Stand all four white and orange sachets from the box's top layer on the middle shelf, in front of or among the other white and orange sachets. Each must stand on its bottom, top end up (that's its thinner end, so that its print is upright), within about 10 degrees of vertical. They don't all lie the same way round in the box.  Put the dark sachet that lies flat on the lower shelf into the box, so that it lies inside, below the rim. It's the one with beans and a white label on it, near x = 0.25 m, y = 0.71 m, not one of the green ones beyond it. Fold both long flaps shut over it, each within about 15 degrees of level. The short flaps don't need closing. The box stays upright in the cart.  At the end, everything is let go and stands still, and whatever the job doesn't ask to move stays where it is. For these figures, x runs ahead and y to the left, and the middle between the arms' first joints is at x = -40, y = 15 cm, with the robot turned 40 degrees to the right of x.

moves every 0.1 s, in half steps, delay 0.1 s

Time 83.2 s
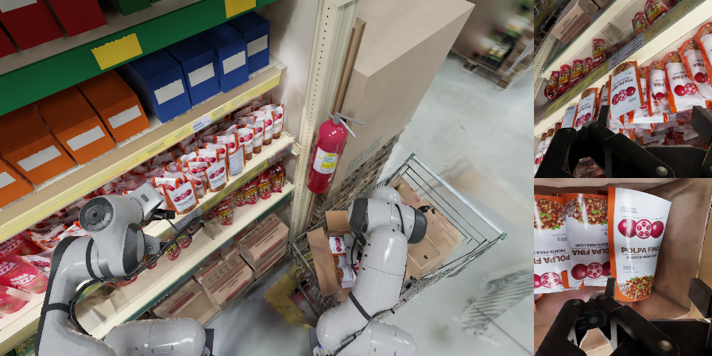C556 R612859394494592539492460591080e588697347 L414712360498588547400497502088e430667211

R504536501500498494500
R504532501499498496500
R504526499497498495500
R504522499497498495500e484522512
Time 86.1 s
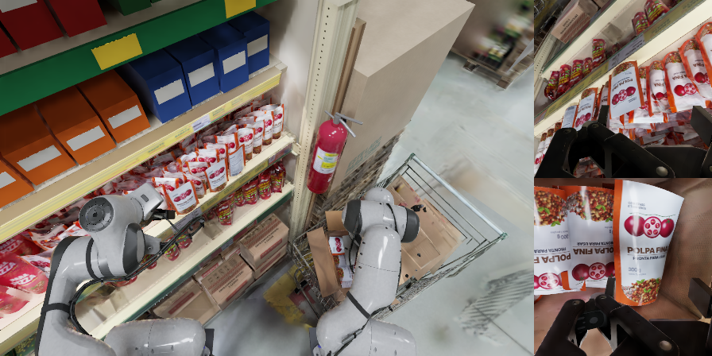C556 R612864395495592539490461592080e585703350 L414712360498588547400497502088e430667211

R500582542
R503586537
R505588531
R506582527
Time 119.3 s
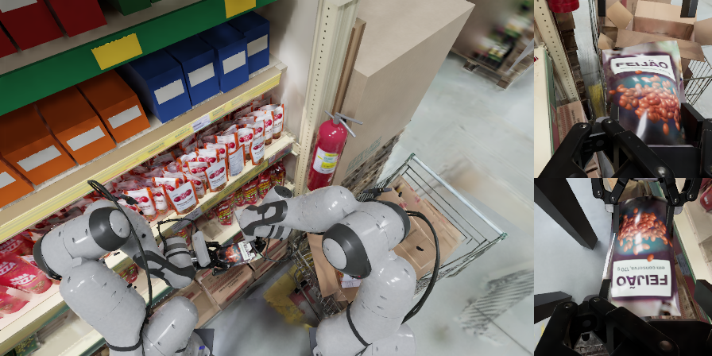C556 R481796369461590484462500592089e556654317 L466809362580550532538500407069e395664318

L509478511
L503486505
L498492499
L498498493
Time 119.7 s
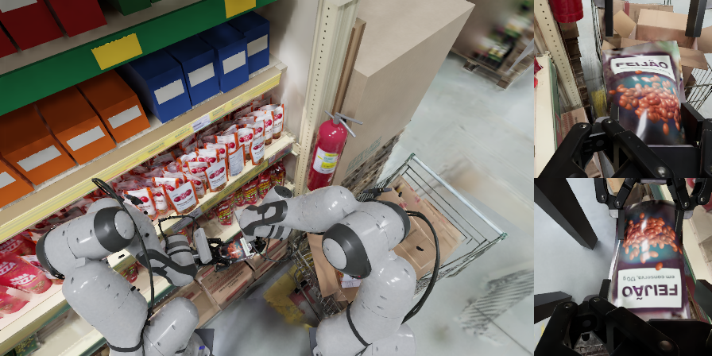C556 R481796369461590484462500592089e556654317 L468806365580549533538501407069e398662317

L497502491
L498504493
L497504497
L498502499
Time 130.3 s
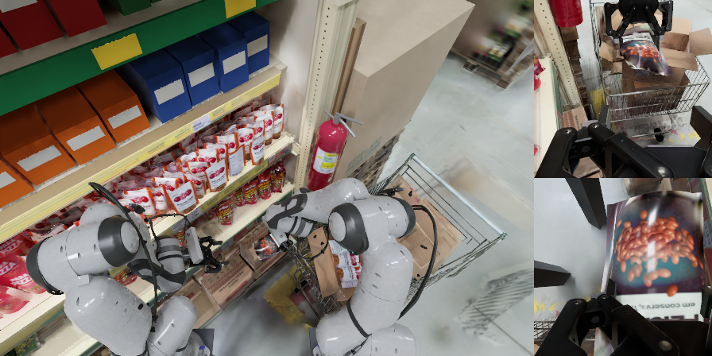C556 R510817376464591478446499584078e565664330 L462798361580550532537500407088e405652307

R581502481498466499490
R591504484497464501490
R573500487497470501490e526496496
R576502490497470501490
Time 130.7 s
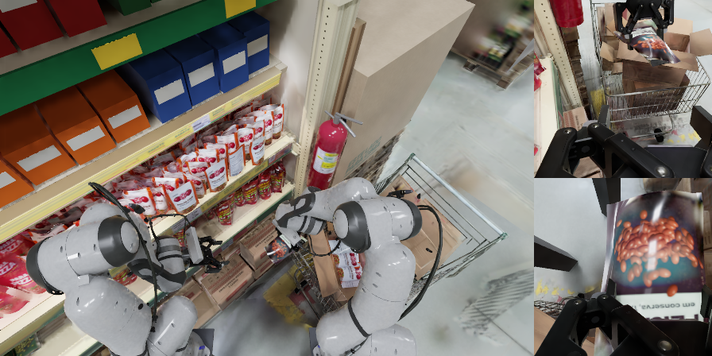C556 R522819375469591473435500576078e568665331 L462798361580550533537500407088e405652307

R578504491497468501490
R587508491497464503490
R568508492497470503490
R571510493497470503490
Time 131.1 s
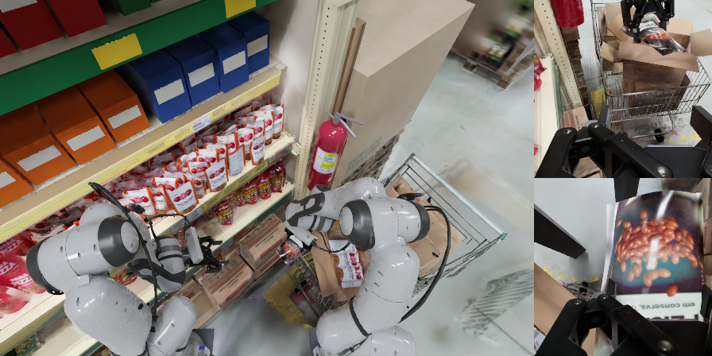C556 R534820375473592470426500567078e572665330 L462798361580550533538500407088e405652307

R574514492497468503490
R584518493496464505490
R567516494494470505490
R571518495494470505490
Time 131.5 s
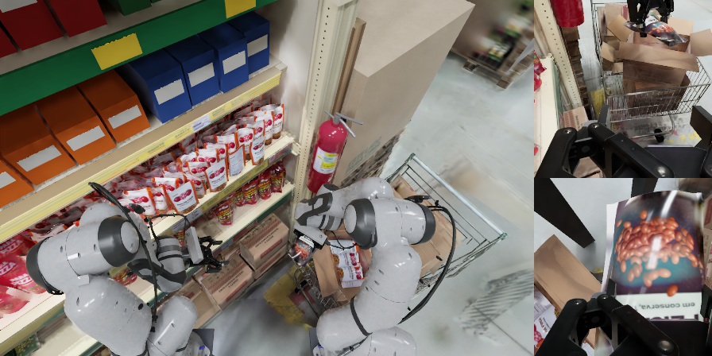C556 R546822375478592467418501557078e575666331 L462798361580550533538500407088e405652307

R575518494494468505490
R583520495494464505490
R567516494496470505490
R571516495496470505490
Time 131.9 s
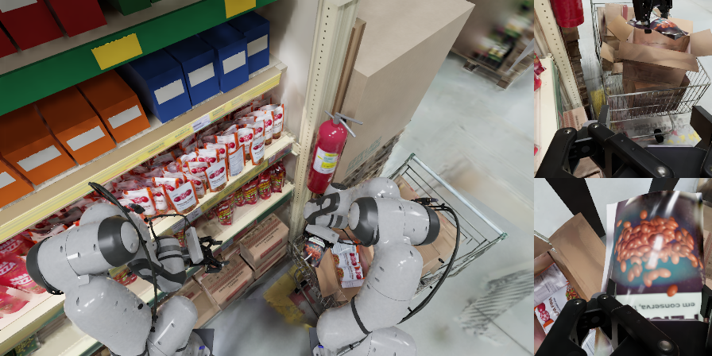C556 R559825375483592464410501544078e579668332 L462798361580550533538500407088e405652307

R575518494495468503490
R585518495495464503490
R566516496494470505490
R569516494494470505490
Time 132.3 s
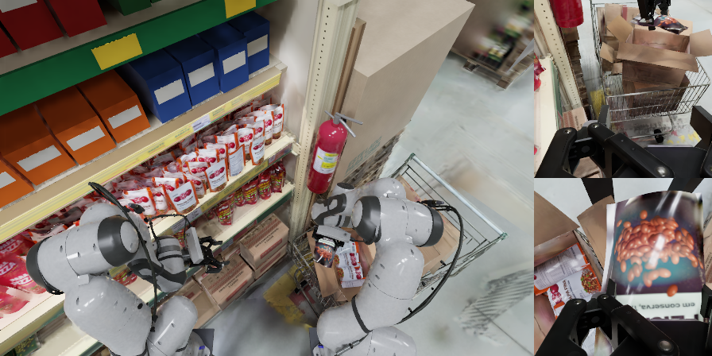C556 R569826375488592462406501533078e582669333 L462798361581549533537500407088e405653307

R575518494494468505490
R585520495495464503490
R569516494494470505490
R571518495494470505490
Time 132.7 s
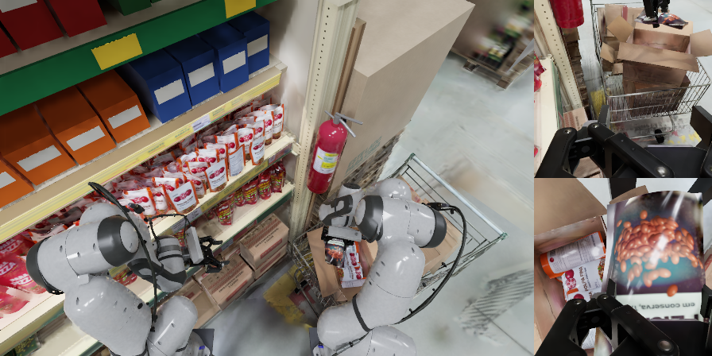C556 R581829376493592461402501520078e585671334 L462798361581549533537500407088e405653307

R576518497494468505490
R587520496495464503490
R569516494494470505490
R569526494494472505490
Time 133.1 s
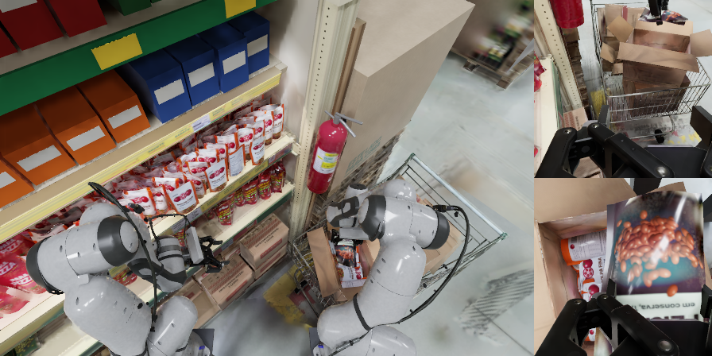C556 R593831376499592460400502507078e588674334 L462798361581549533537500407088e405653307

R570536497494470505490e512534521
R578546497495466503490e515542526
R561540498495472503490
R544558501497478503490
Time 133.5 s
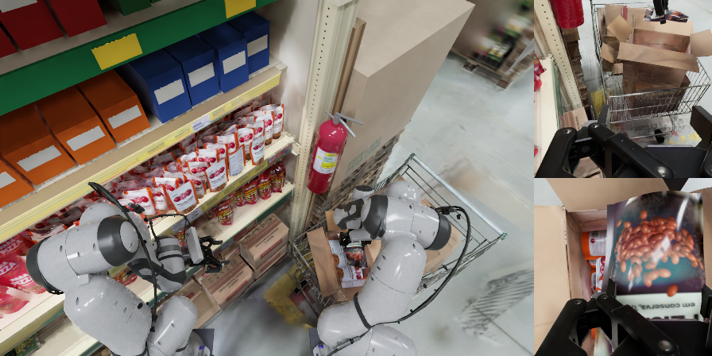C556 R604835375503591459400501495078e591677336 L462798361581549533537500407088e405653307

R530576503497482503490
R528592505499482504490
R522580505499484502490
R516586503499488502490
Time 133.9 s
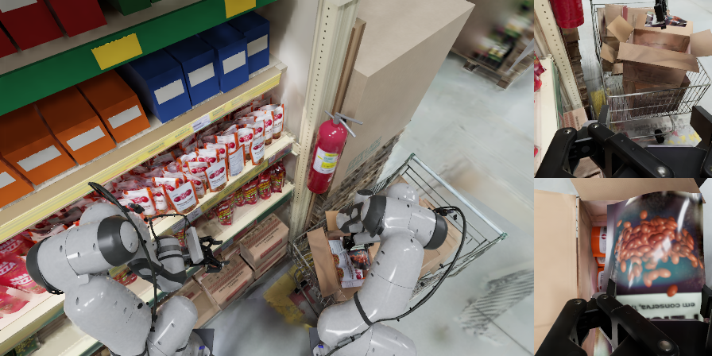C556 R609843375506591459401501489078e593684340 L462798361581549533537500407088e405653307

R509590505497490501490
R506598506497492501490
R505582506497492501490
R505588506498492499490
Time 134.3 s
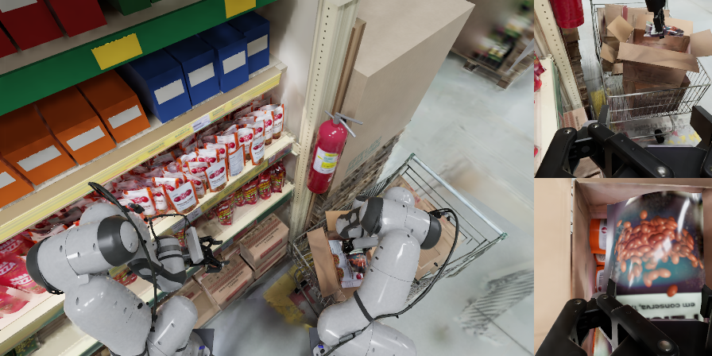C556 R610857375505591458401500487078e595695344 L462798361581549533537500407088e405653307

R505592506500492500490
R505600506500492500490
R505580506498492499490
R505582504498492499490
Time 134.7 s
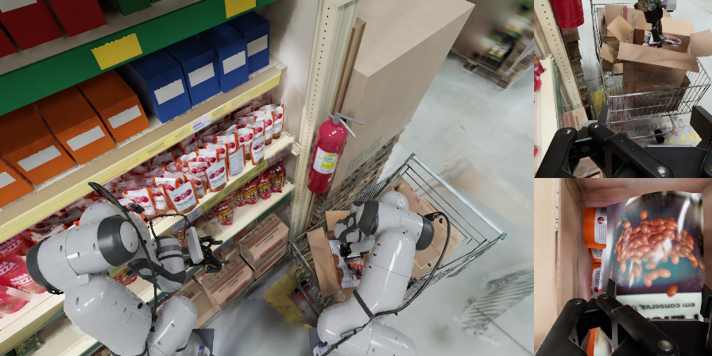C556 R610867375505591458401499487078e595704347 L462798361581549533537500407088e405653307

R506578506499492497490
R506566506501492498490
R505562506501492498490
R505556504499492497490
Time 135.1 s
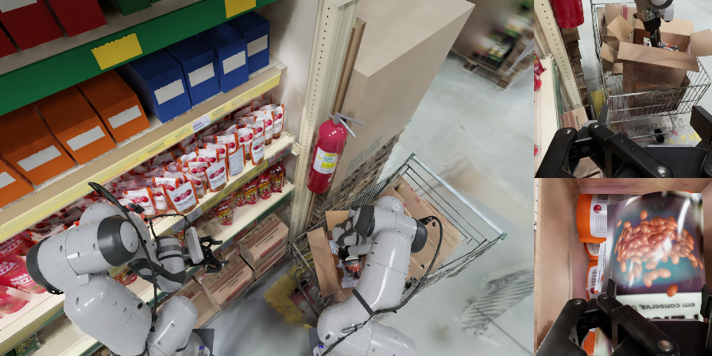C556 R610878375505591459401499487078e596714348 L462798361581549533537500407088e405653307

R505550504499492497490
R505538504498492499490
R503534503498494499490
R504530501498494499490
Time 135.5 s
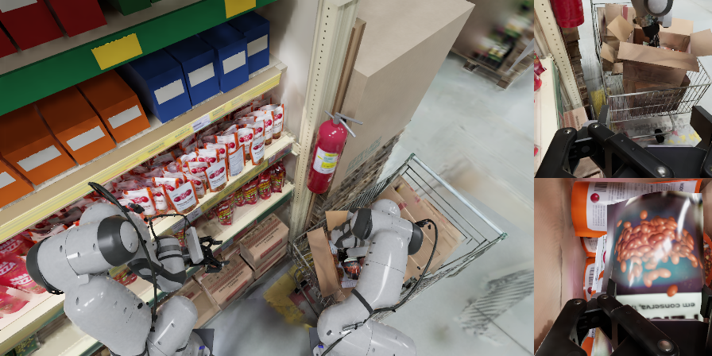C556 R610883375505591459401500487078e595719349 L462798361580550533538500407088e405653307

R504528499498494499490
R503528497498494499490
R503528497498494499490
R503526497498494499490
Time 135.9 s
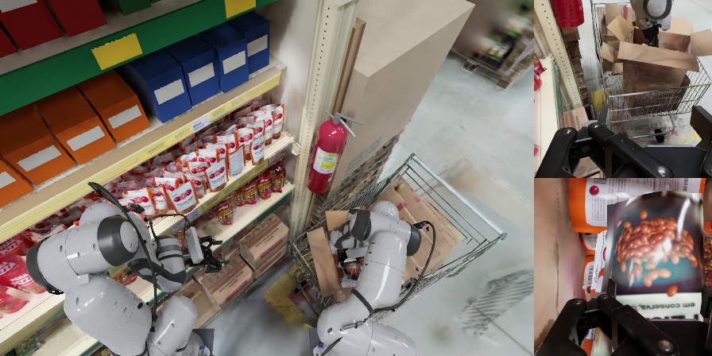C556 R610886376505591459401500487078e595722349 L462798361580550533538500407088e405653307

R503520499498494499490
R503516499498494499490
R501510498498492499490
R501508496498492499490
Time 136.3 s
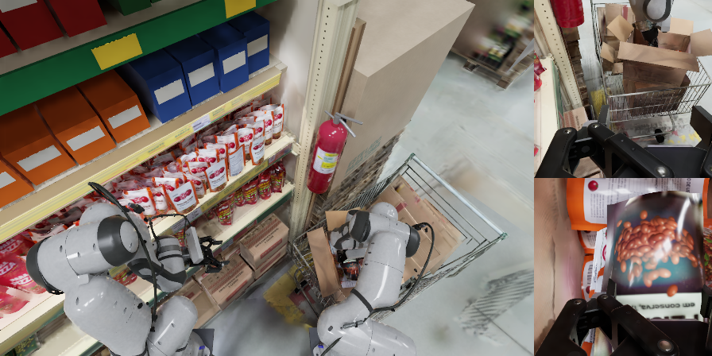C556 R610888376505591459401500487078e595724349 L462798361580550533538500407088e405653307

R501506496498492499490
R501506496498494499490
R501506496498494499490
R501506498
hold
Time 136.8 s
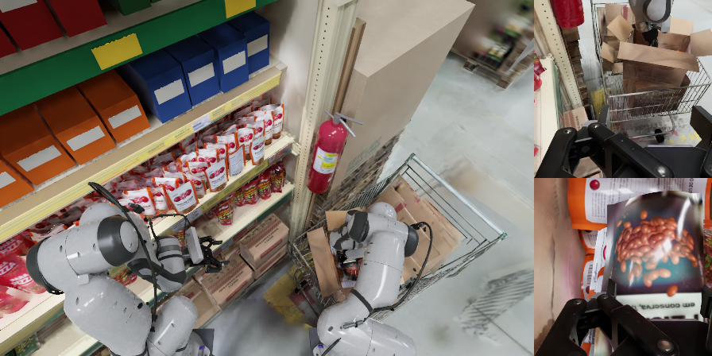C556 R610888375507591458401500485078e595725349 L462798361580550533538500407088e405653307

hold
hold
hold
hold
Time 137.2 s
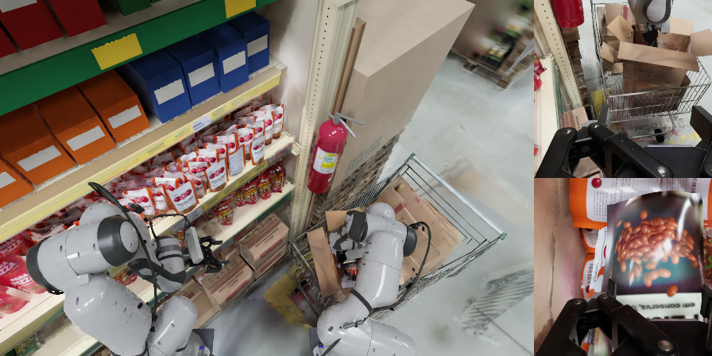C556 R611889375507591458401500483078e594726349 L462798361580550533538500407088e405653307

hold
hold
R499498497499502502514
R499498497499502502511
R499498497499502502511
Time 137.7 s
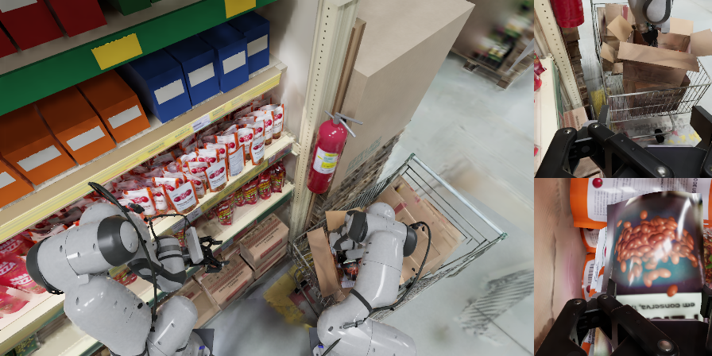C556 R611889376507591458401500483080e594726349 L462798361580550533538500407088e405653307

R499498497499500502506
hold
hold
hold
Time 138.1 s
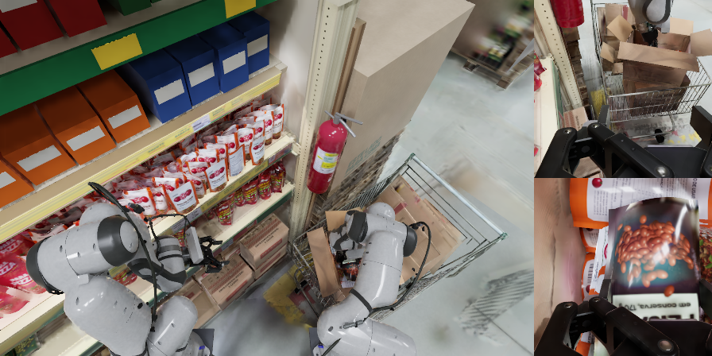C556 R611889376507591458401500483088e594726349 L462798361580550533538500407088e405653307

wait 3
R496498499
R496472501
R496444501
R496400499500502500460
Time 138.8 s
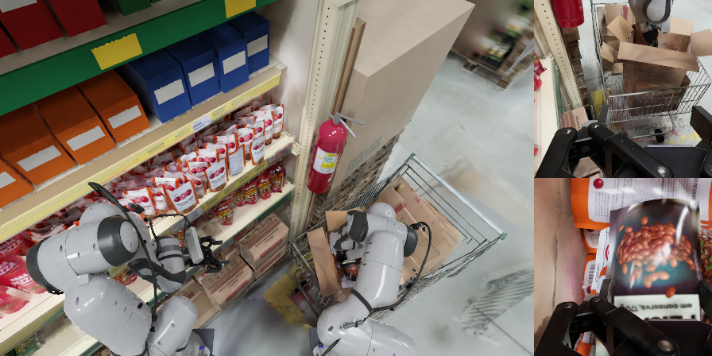C556 R611888376507591458401500483088e594724349 L462798361580550533538500407088e405653307

R495362496500502500460
R494334492500500500460
R494320486500500500460
R503324482502490507460
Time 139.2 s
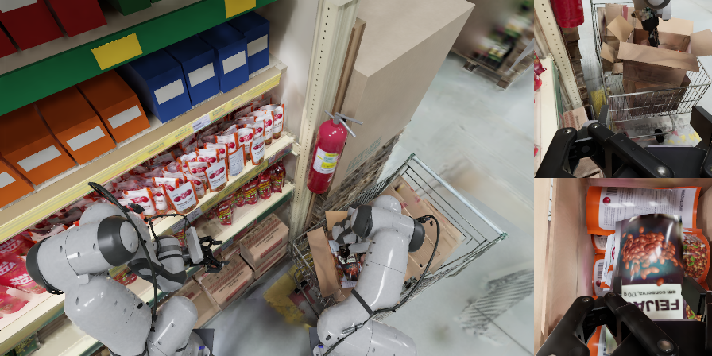C556 R612869378507591459401501483058e595708347 L462798361580550533538500407088e405653307

R512332481507480513460
R526368483511468518460
R537402482514462521460
R542434486516456522469
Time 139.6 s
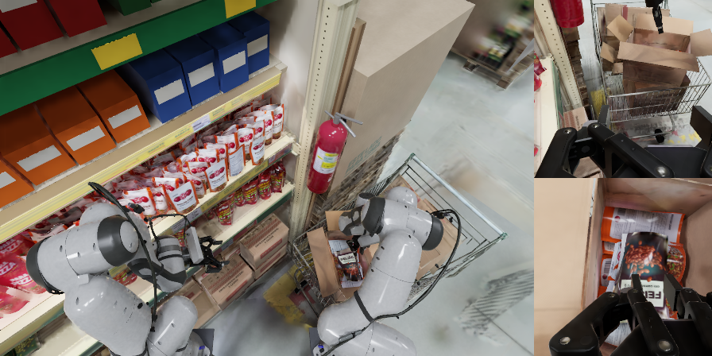C556 R616848378505593463404494471022e597690340 L462798361580550533537500407088e405653307

R544458493520454523478
R542470500522452524487
R541474504522452524500
R542476507522452524500
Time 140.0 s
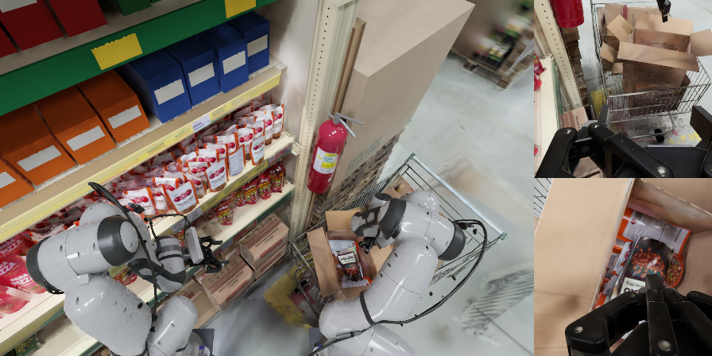C556 R623842377500596471415484450000e605683332 L462798361580550533537500407088e405653307

R544476507523452522500
R546480506524452522500
R547482504524452522500
R546486502524452522500
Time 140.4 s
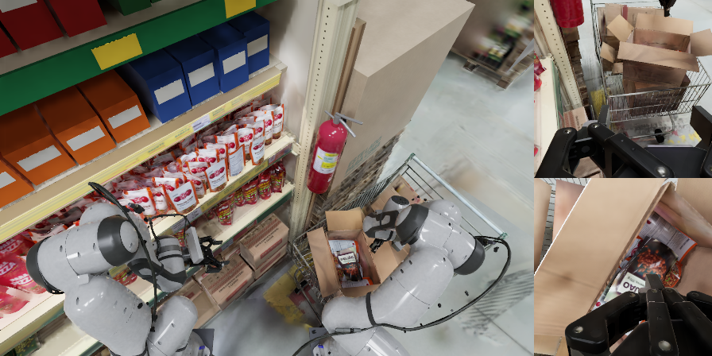C556 R631839377492597479431480430000e614682324 L462798361580550533537500407088e405653307

R548490500523452520500e555504444
R548496500523452520500e555512444
R546502502523452522500
R545508504522452524500
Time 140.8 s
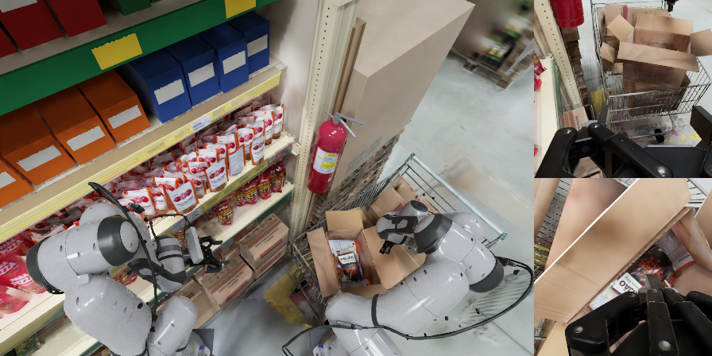C556 R639837375486598486453481414000e623682315 L462798361580550533537500407088e405653307

R547514504521454526500
R551518505521454526500
R552520508521456526500
R551520510521456526500
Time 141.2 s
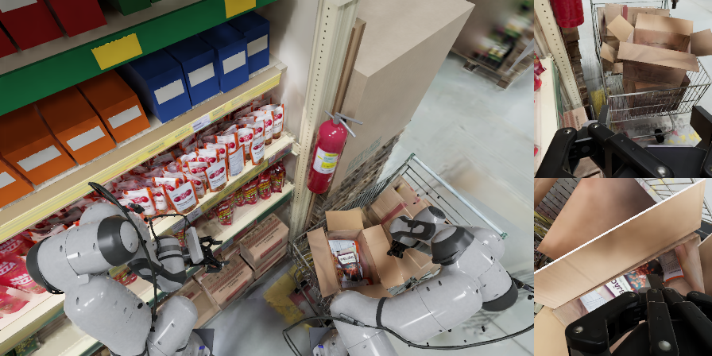C556 R646836373478597489475484405000e630685307 L462798361580550533537500407088e405653307

R551520510521456527500
R553524510523456528500
R557528512523456528500
R560550517518466522500
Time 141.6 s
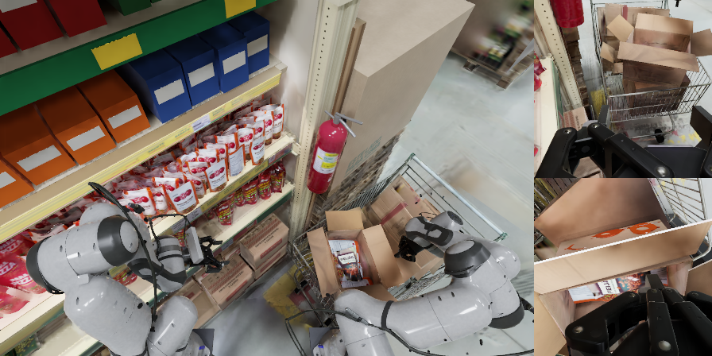C556 R654837370468594491500491400000e636692300 L462798361580550533537500407088e405653307

R562572524516474517500
R560588529512482514500
R545604531508488509500
R537614528505494506500
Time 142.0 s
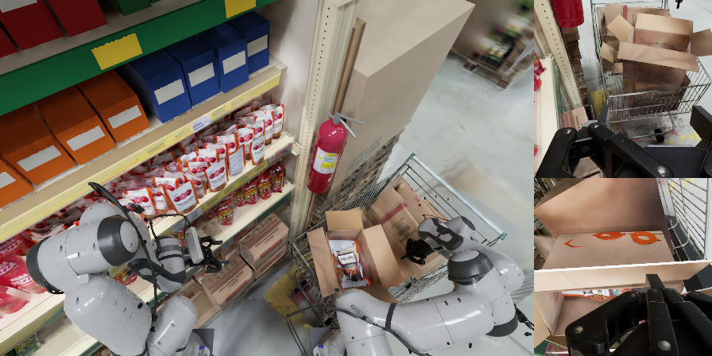C556 R663843370461592492514498401000e641704298 L462798361580550533537500407088e405653307

R527610527
R500594519
R476574511
R457538503497498495500
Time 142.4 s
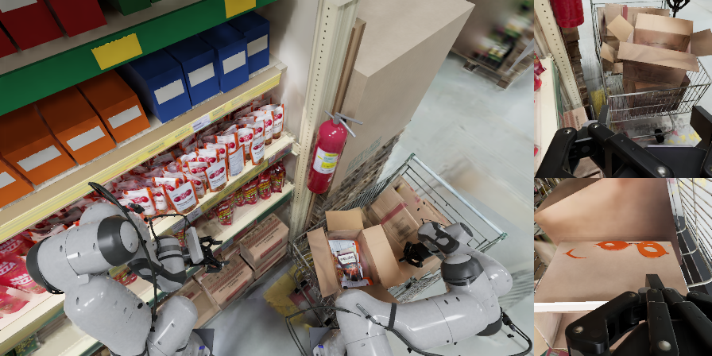C556 R663857371456590494515501401000e642716300 L462798361580550533537500407088e405653307

R449508501499498491500
R447476496499498491500e491434503
R443448488497500491500
R435434482497500491500
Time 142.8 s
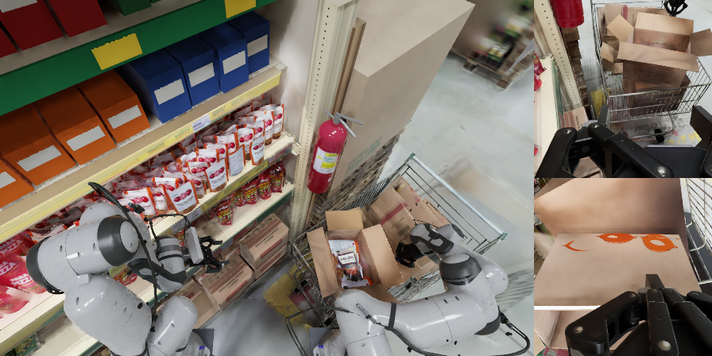C556 R655857373456590494517502401000e642714301 L462798361580550533537500407088e405653307

R427428477496502492500
R414438475498502493500
R405450475497504495500
R400472473499504496500
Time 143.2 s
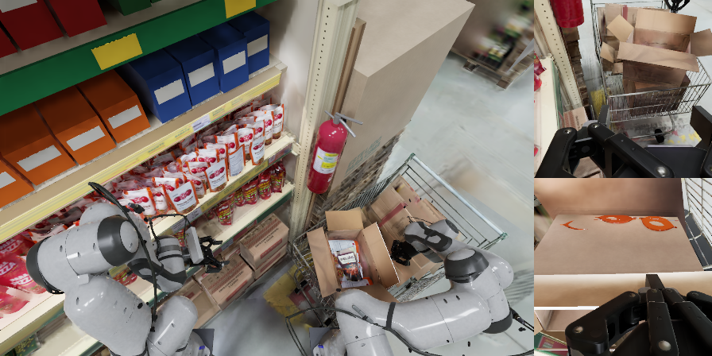C556 R645848371458590493518500402000e641704300 L462798361580550533537500407088e405653307

R397488474499506496500
R401510475499506496500
R408526478500504494500
R438524483500504494500
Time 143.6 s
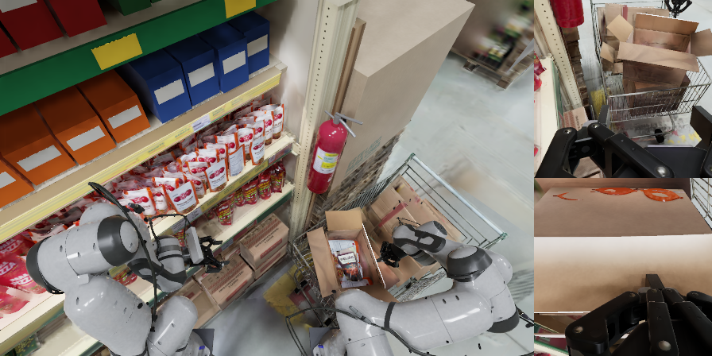C556 R632848368457590493517501402000e639698300 L462798361580550533537500407088e405653307

R456536486499502491500
R469542490499502491500
R476542495499502491500
R479546500500502492500
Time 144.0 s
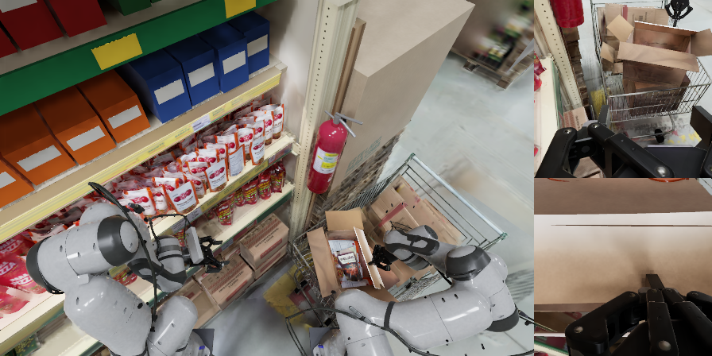C556 R624851366457590493517500401000e639699301 L462798361580550533537500407088e405653307

R482548503500502492500
R487548502500502492500
R491544503500502494500
R494540506500502494500
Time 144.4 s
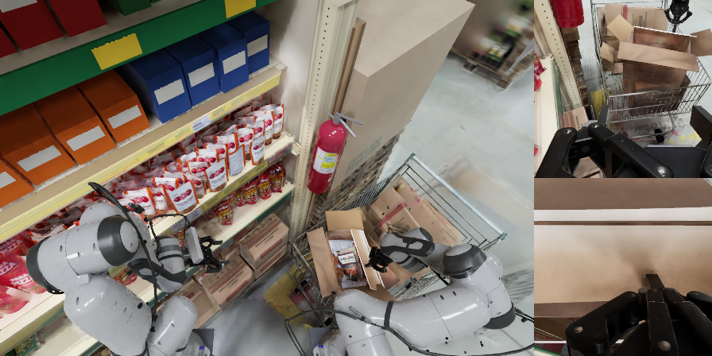C556 R622855365457590493517500401000e639701302 L462798361580550533537500407088e405653307

R500538508500502494500
R501540509500500492500
R501542511500500492500
R501544511500500492500
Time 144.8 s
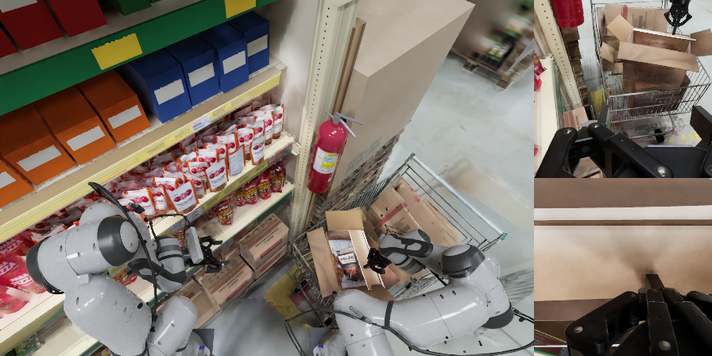C556 R621857364456590493517500401000e639703303 L462798361580550533537500407088e405653307

R503538511500502492500
R505532512500502492500
R505526512500502492500
R505524512500502492500
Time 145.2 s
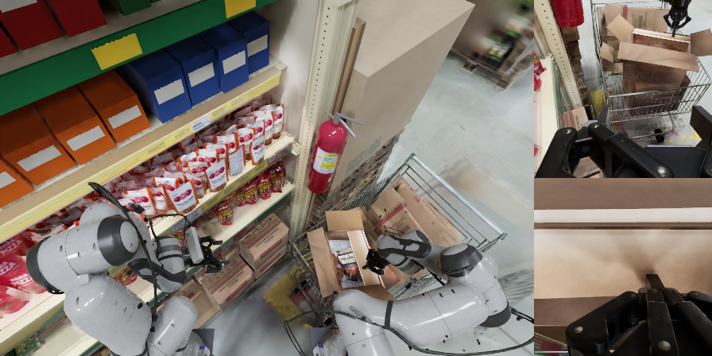C556 R620859364457590493517500401000e639704304 L462798361580550533537500407088e405653307

R505522512500502492500
R505522510500502492500
R503520509
R502514507
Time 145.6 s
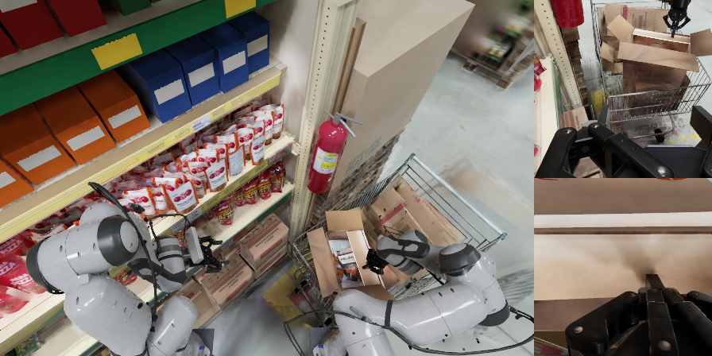C556 R621861365459591493516500401000e639705305 L462798361580550533537500407088e405653307

R501508504
hold
hold
R503498499
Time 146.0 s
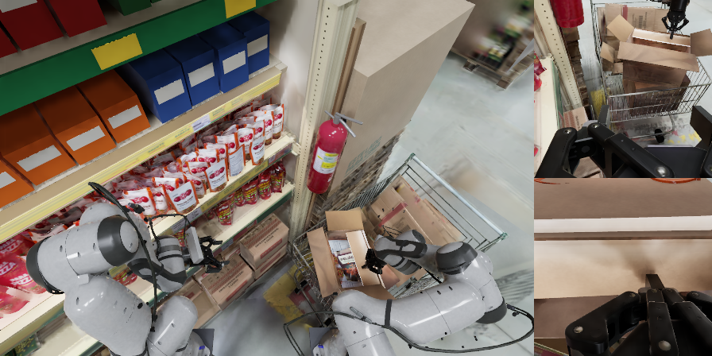C556 R621863366460591493516499401000e639706306 L462798361580550533537500407088e405653307

hold
hold
R499496497
R499496497
R499496497
R499496497
hold
R499496497
R499496497
R499496497
R499496497
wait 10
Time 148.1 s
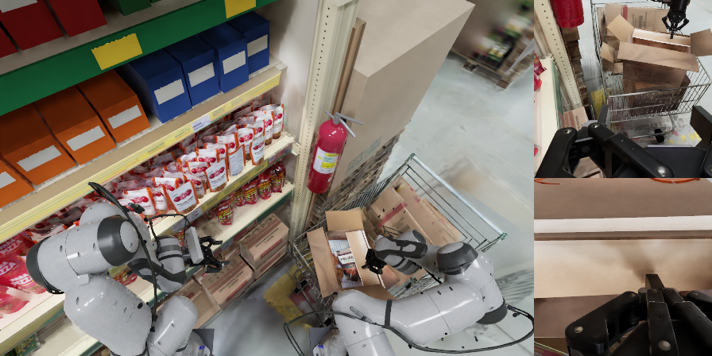C556 R621862366460591493516500401000e639706306 L462798361580550533537500407088e405653307

hold
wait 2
R492476498
R484450497
R457418503497496491500
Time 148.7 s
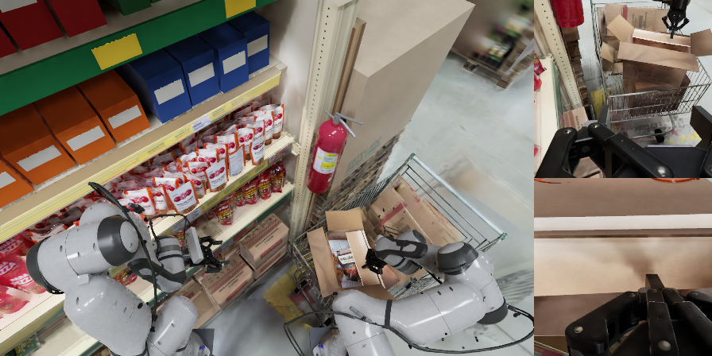C556 R620861366459591494516500401000e638703306 L462798361580550533537500407088e405653307

R435394507493496483500
R419406517488494471500
R413428523487492460500
R427454525487492460500
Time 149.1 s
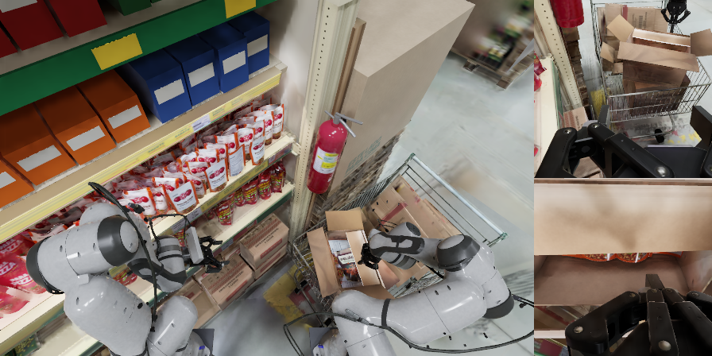C556 R611849368465593491518497402000e633694309 L462798361580550533537500407088e405653307

R431470527487490456500
R436478530487492454500
R452484525489494461500
R446486525492494460500
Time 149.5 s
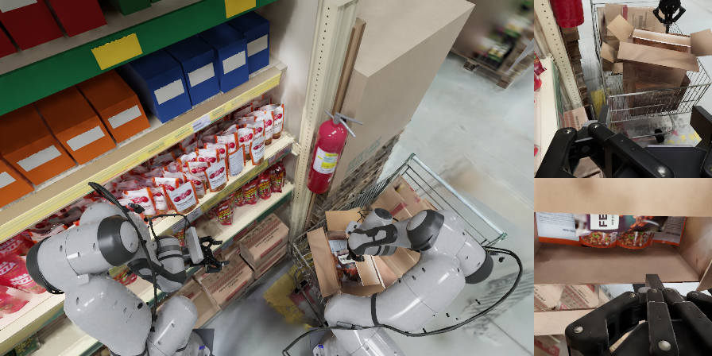C556 R598845371484597482523486404000e616683324 L462798361580550533537500407088e405653307

R443486522490492457500
R458490514491494462500
R447490509490494459500
R442490505488494457500
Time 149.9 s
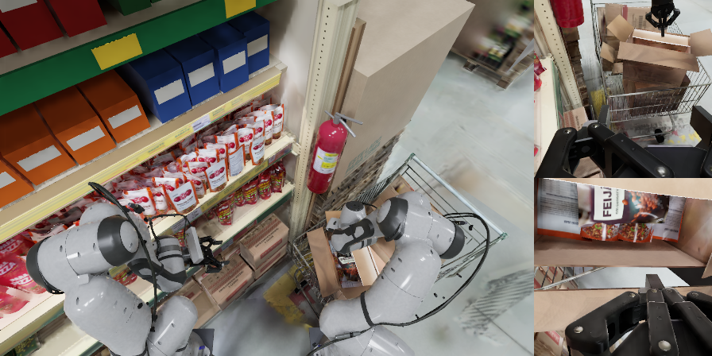C556 R587843373502597477525477406000e599679334 L462798361580550533537500407088e405653307

R456492505491494462500
R449494503492494460500
R443496501492492458500
R453498502493494462500
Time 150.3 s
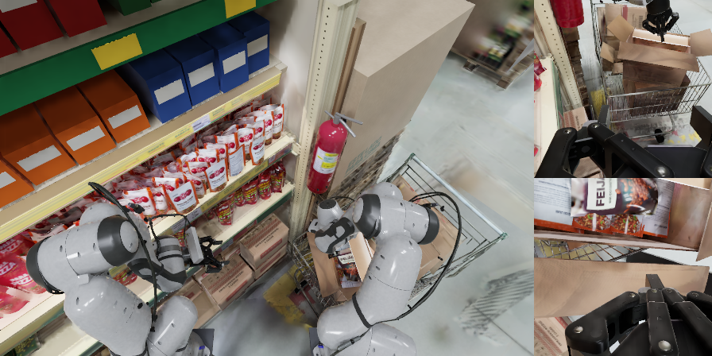C556 R577842371520594471524467409000e583678339 L462798361580550533537500407088e405653307

R443504501494492460500
R437510499492492460500e386534529
R439516500493494462500
R435540501495496469500
